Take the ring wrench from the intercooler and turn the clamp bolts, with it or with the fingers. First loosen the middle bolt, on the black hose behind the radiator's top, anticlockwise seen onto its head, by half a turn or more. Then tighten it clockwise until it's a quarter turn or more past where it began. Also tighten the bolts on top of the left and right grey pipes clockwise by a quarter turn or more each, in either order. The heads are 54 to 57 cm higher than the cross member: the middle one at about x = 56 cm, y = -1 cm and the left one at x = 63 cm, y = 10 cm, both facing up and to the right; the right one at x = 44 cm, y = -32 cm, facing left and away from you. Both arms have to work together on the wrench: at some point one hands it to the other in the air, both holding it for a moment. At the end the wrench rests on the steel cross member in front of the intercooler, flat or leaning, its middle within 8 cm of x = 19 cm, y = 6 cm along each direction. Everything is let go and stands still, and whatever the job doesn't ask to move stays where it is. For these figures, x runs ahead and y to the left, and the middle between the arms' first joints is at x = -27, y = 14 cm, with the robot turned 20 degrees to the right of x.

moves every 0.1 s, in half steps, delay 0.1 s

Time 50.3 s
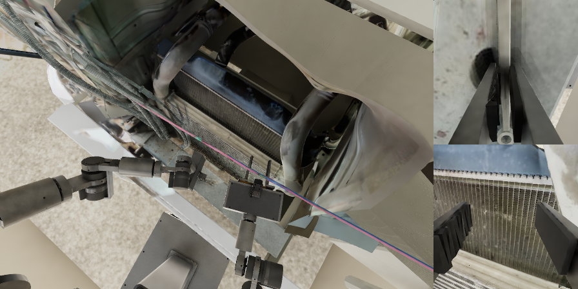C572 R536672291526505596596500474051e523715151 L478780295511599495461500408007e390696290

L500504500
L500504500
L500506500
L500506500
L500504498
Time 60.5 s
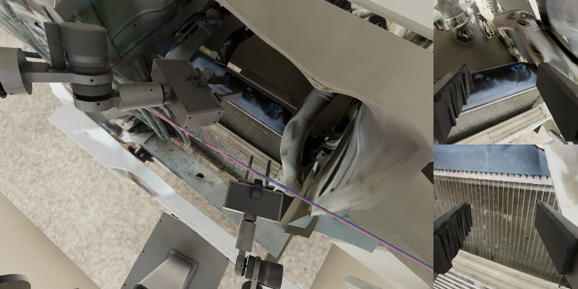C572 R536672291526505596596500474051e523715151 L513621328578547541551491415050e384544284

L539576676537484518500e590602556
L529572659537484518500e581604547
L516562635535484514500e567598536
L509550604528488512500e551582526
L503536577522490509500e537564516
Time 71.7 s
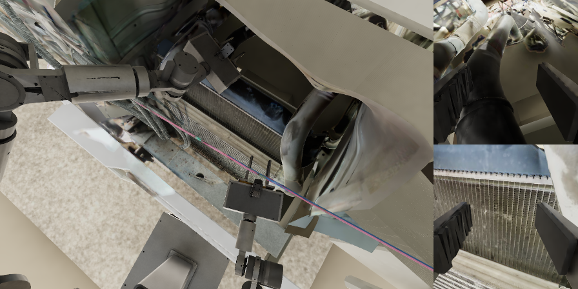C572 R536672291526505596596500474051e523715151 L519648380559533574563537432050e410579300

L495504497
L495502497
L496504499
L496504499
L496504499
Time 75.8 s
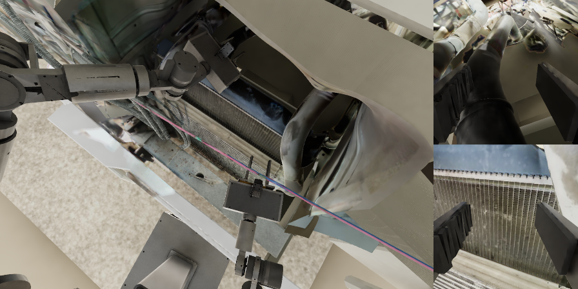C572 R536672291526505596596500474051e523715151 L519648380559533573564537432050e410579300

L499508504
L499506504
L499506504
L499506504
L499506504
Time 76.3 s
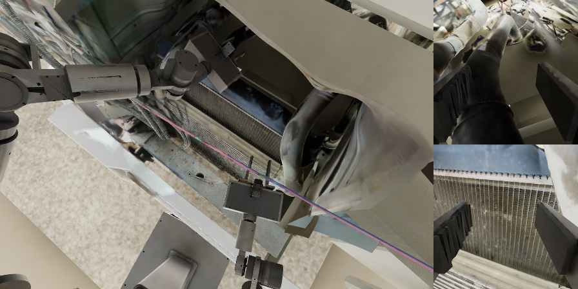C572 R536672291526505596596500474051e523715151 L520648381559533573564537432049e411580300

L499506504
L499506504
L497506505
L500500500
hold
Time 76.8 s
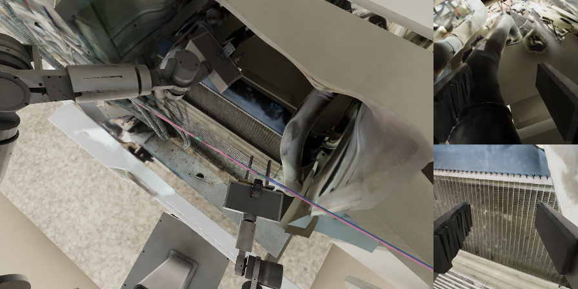C572 R536672291526505596596500474051e523715151 L520648381559534573563537432049e411580300

L488504498
L488504500
hold
hold
hold
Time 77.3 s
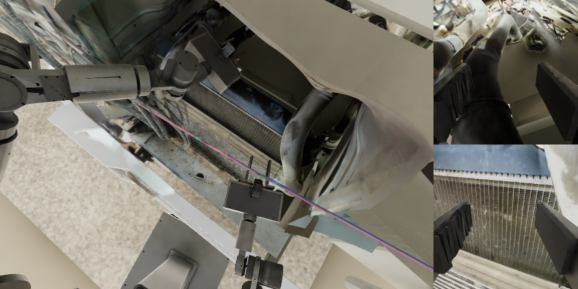C572 R536672291526505596596500474051e523715151 L519648380559534574564536432049e411579300

L500496500
L502492500
L498492498
L493494497
L496496499
hold
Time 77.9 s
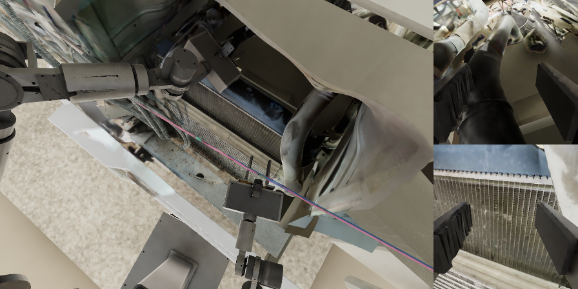C572 R536672291526505596596500474051e523715151 L519647380558534574564536432049e410578300

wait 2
L502500498498500502500
L504500497
L502500500
L500504500
hold
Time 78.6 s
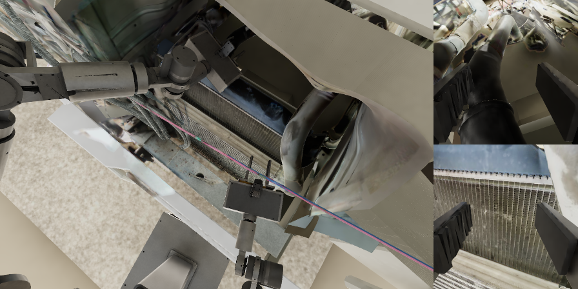C572 R536672291526505596596500474051e523715151 L519646380558535574564536432049e410578300

L498504498
L498504498
hold
L500502500
L500504500
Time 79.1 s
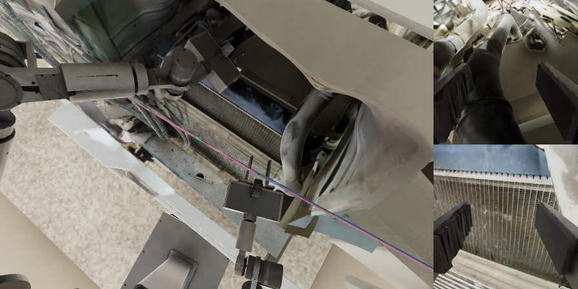C572 R536672291526505596596500474051e523715151 L519647380558535573564536432049e410578300

L498504500
hold
L500502498
L500500500
hold
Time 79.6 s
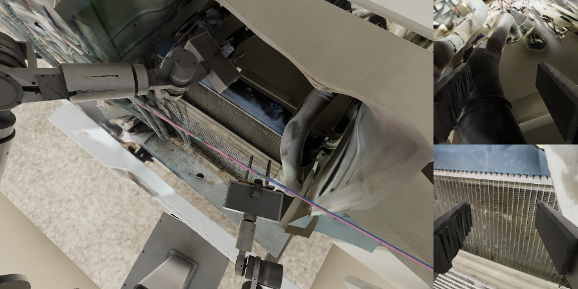C572 R536672291526505596596500474051e523715151 L519647380558535573564537432049e410578300

L502500498
L502498498
hold
hold
hold
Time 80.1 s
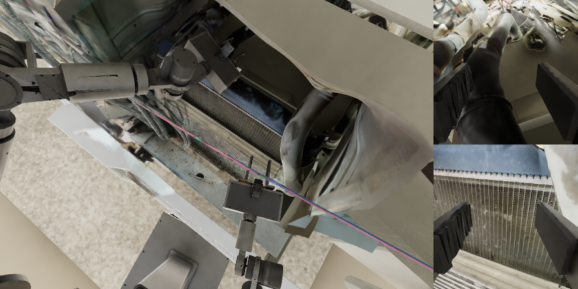C572 R536672291526505596596500474051e523715151 L519647380558535573564536432049e410578300

hold
L500502498
L500504498
L498504500
L498504500
hold
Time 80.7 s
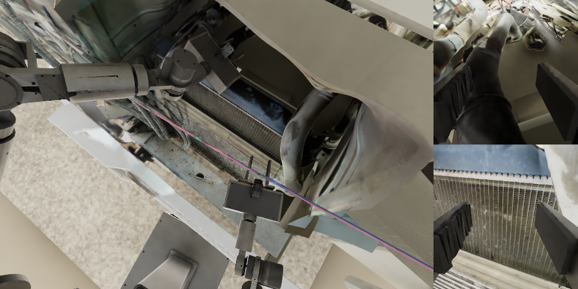C572 R536672291526505596596500474051e523715151 L519648379558535573564537432049e410578300

hold
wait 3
L498504500
L498504500
L498504500
L498504500
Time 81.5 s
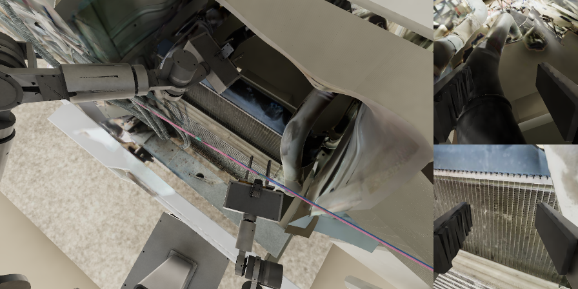C572 R536672291526505596596500474051e523715151 L519648379558535573563537432049e410578300

L498504500
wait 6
L498504500
L498504500
L498504500
L498504500
L498504500
L498504500
L498504500
L498504500
L498504500
L498504500
L498504500
L498504500
L498504500
L498504500
L498504500
L498504500
L498504500
L498504500
L498504500
L498504500
L498504500
L498504500
L498504500
L498504500
L498504500
L498504502
L499506504
L499506504
L500500500
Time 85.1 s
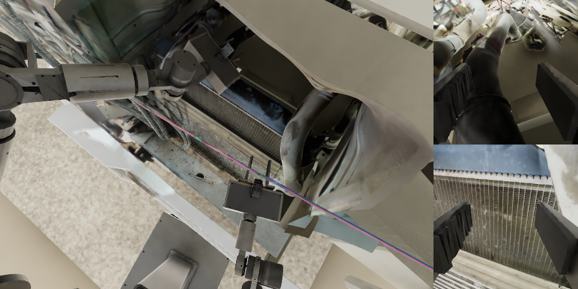C572 R536672291526505596596500474051e523715151 L519648379559535573563537432049e410578300

L500500500
L501502504
hold
hold
hold
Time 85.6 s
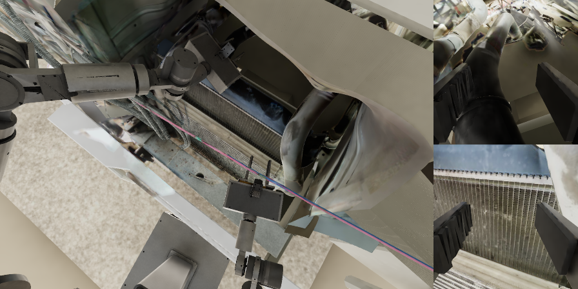C572 R536672291526505596596500474051e523715151 L519648380558535573564536432049e410579300

hold
L500498500
L502494500
L502492500
L500494500
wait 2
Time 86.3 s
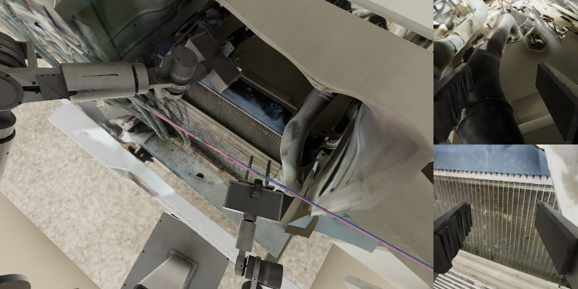C572 R536672291526505596596500474051e523715151 L519647380558535573564537432049e410578300

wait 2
L500496500
L500496500502502498500
hold
L500502500
L498502500
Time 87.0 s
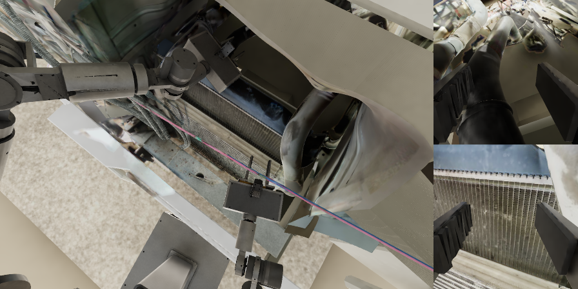C572 R536672291526505596596500474051e523715151 L519646380559534573563536432049e410578300

hold
L498502500
L498504500
hold
L498502500
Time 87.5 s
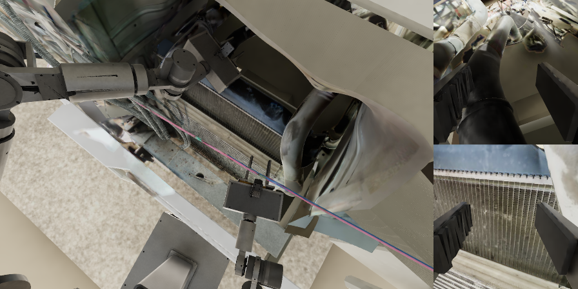C572 R536672291526505596596500474051e523715151 L519647380559534573563536432049e410578300

L498504498
L498504498
hold
L500500500
hold
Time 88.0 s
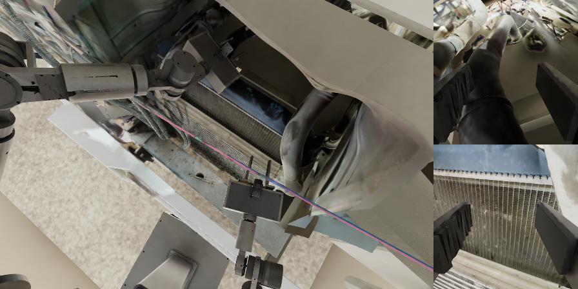C572 R536672291526505596596500474051e523715151 L518647380559534573563536432049e410578300

L502500500
L502498498
hold
hold
hold
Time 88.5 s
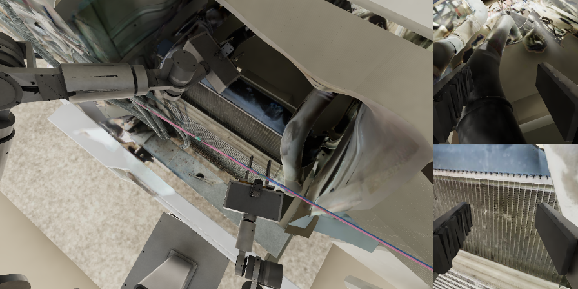C572 R536672291526505596596500474051e523715151 L519647380559534573564536432049e410578300

hold
L500502500
L498504500
L498504500
L498504500
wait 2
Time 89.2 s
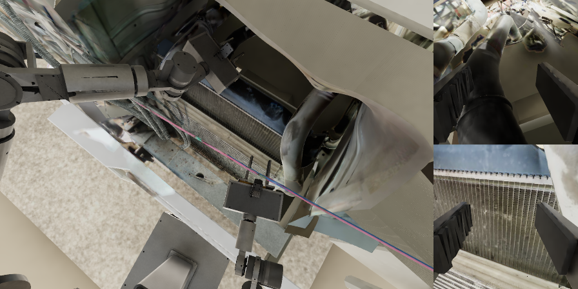C572 R536672291526505596596500474051e523715151 L518647379559534573563537432049e410578300

hold
hold
hold
hold
L498504500
L498504500
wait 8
L498504500
L498504500
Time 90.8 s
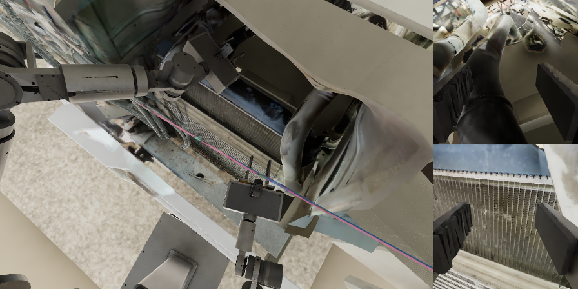C572 R536672291526505596596500474051e523715151 L518647379559534573563537432049e410578300

L498504500
L498504500
L498504500
L498504500
L498504500
L498504500
L498504500
L498504500
L498504500
L498504500
L498504502
L499504504
L499504504
L499504504
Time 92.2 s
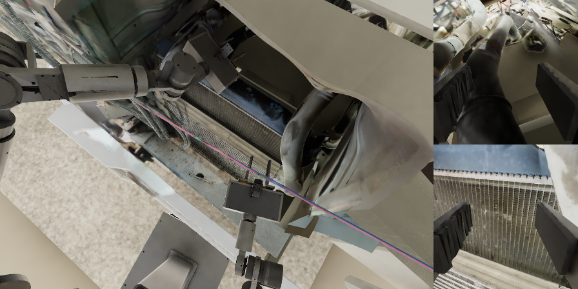C572 R536672291526505596596500474051e523715151 L519648379560534573563537432049e410578300

L499504504
L499504504
L499504504
L500500500500500500500
L500500500
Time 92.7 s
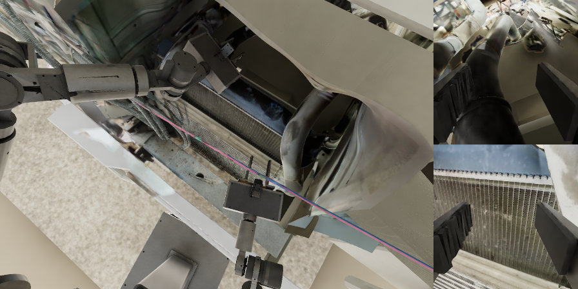C572 R536672291526505596596500474051e523715151 L519647379560534573563537431049e410578300

L490504500
L493500495
L502498500
L509496503
L499498492
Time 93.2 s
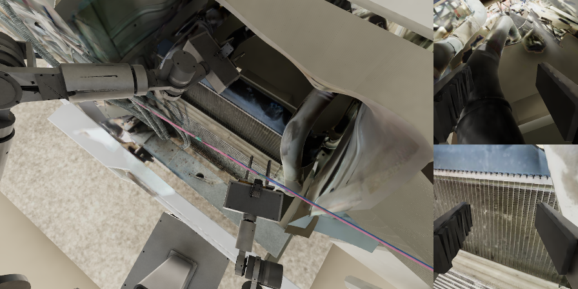C572 R536672291526505596596500474051e523715151 L519647379560534573563536431049e410578300

L495498493
L500498498
hold
hold
L502496500500498500500
L504492501
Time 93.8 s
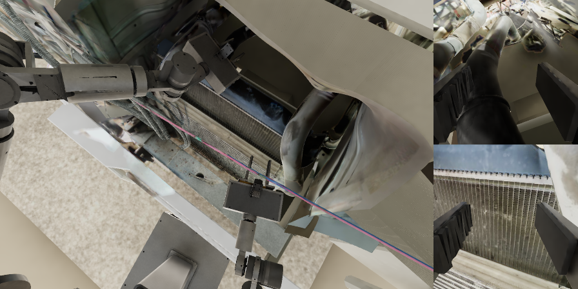C572 R536672291526505596596500474051e523715151 L519647379559534573563536432049e410577300

L500496502498498502500
L496500503
L498500502
L498502502
hold
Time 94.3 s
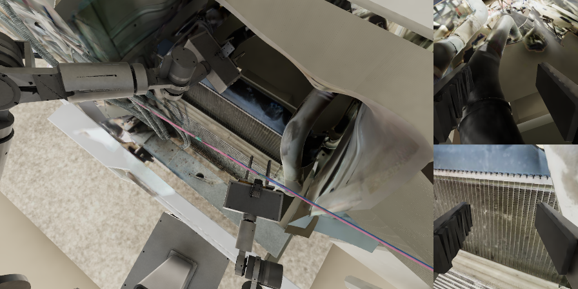C572 R536672291526505596596500474051e523715151 L519646379558535573564537432049e410577299

hold
hold
L502502502
L503502504
L501502504
L503502504
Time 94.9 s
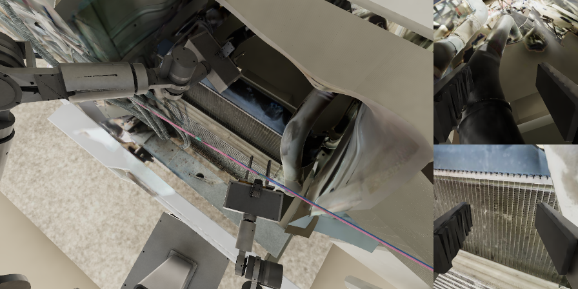C572 R536672291526505596596500474051e523715151 L519646379558535573564536432049e410578299

L503500504
L500502502
hold
L500502500
L500502500
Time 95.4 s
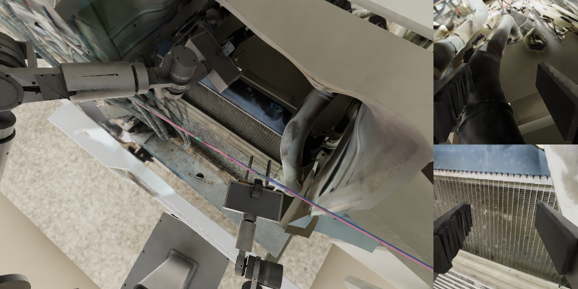C572 R536672291526505596596500474051e523715151 L519647380558535573564537432049e410578300

L498504500
hold
hold
L500502502
L498504502
hold
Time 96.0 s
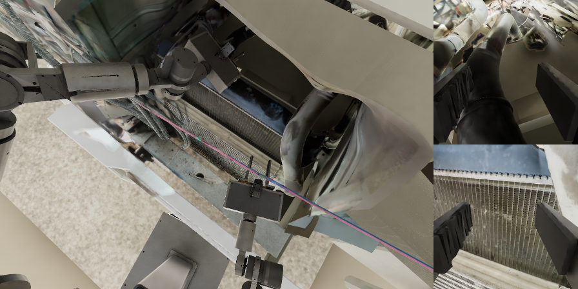C572 R536672291526505596596500474051e523715151 L519647380558535573564537432049e410578300

L500502500
L500500500
hold
L502500500
L504500501
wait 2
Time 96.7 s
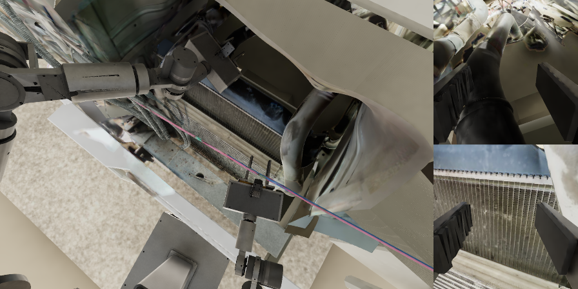C572 R536672291526505596596500474051e523715151 L519648380558535573564536432049e410579300

hold
hold
L500500500
L498502500
hold
L498502498
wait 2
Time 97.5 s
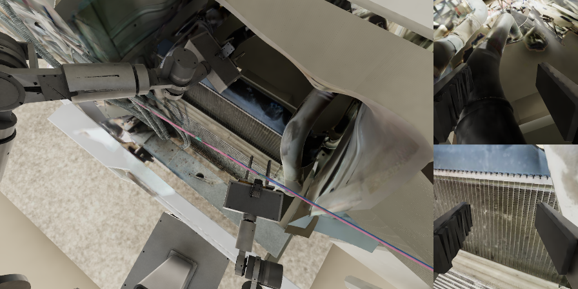C572 R536672291526505596596500474051e523715151 L519648380558535573563537432049e410579300

hold
hold
hold
L500502500
hold
L498504500
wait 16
L498504500
L498504500
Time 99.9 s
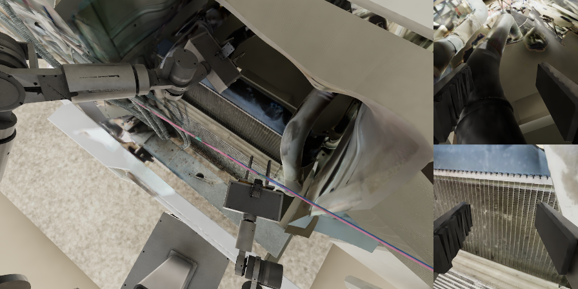C572 R536672291526505596596500474051e523715151 L519648380558534573563537432049e410579300

L498504500
L498504500
L498504500
L498504500
L498504500
L498504500
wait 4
L498504502
L498504502
L500504502
L501504504
L499506504
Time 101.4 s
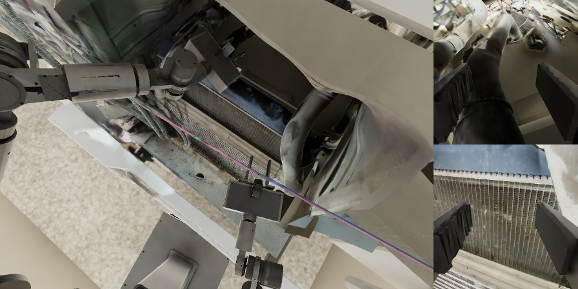C572 R536672291526505596596500474051e523715151 L519648380559534573563537432049e410579300

L499504504
L499504504
L499504504
L500500500500500500500
L500500500
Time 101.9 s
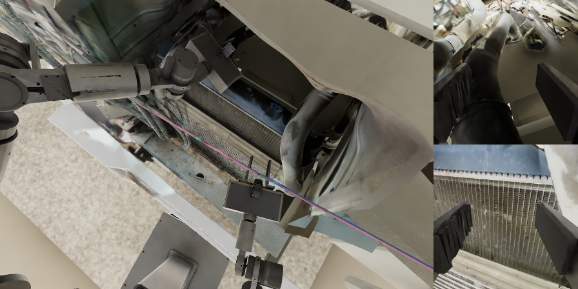C572 R536672291526505596596500474051e523715151 L520648380559535573563537432049e411579300

L489502498
L493500495
L483500485
L494496489
L492494489
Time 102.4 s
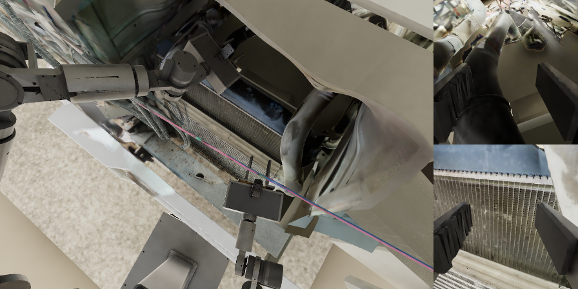C572 R536672291526505596596500474051e523715151 L519648379559535573563537432049e410578300

L495498493
hold
hold
hold
L502496502
L505490503498498498500
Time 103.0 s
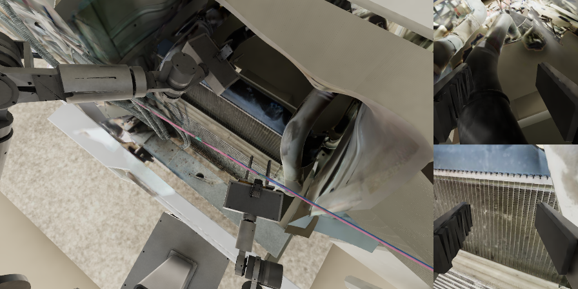C572 R536672291526505596596500474051e523715151 L518647378559535573563537432049e409577299

L505494505
L503498504
L501500504
L501500506
L501500504
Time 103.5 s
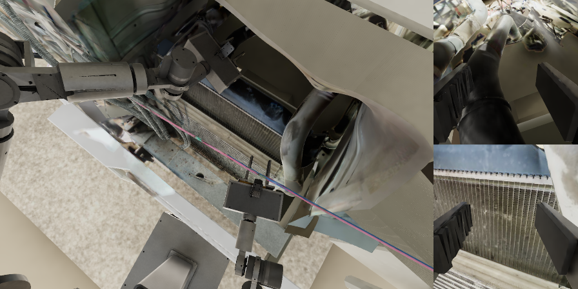C572 R536672291526505596596500474051e523715151 L519646379559535573564536432049e410577299

hold
hold
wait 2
L500500502
L501500504
L503502504
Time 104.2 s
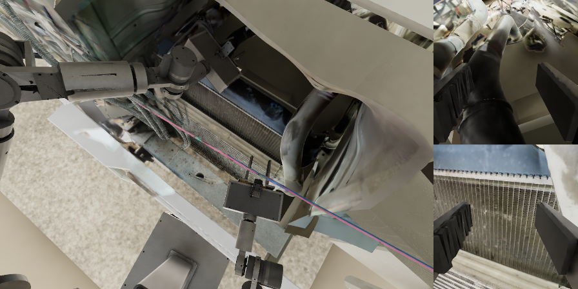C572 R536672291526505596596500474051e523715151 L519646380558535573564536432049e410578300

L503502504
L503502504
hold
L498502500
hold
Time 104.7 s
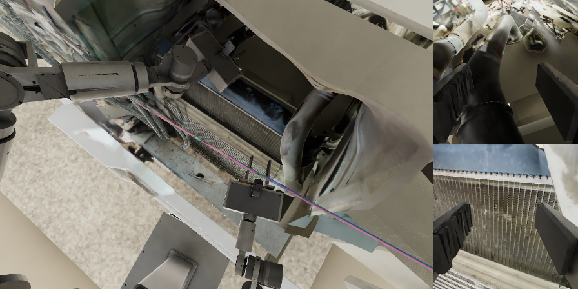C572 R536672291526505596596500474051e523715151 L519647380558535573564536432049e410578300

L498502500
hold
L498502500
L498504500
hold
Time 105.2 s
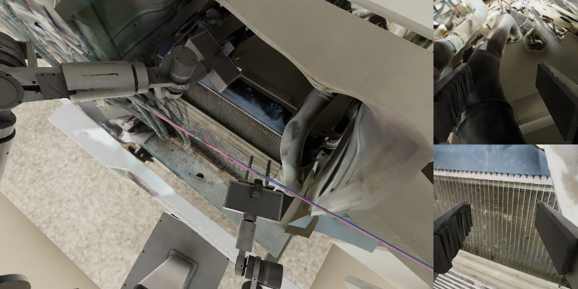C572 R536672291526505596596500474051e523715151 L519647380559535573564536432049e410578300

hold
L498504500
L498504500
hold
L500500500
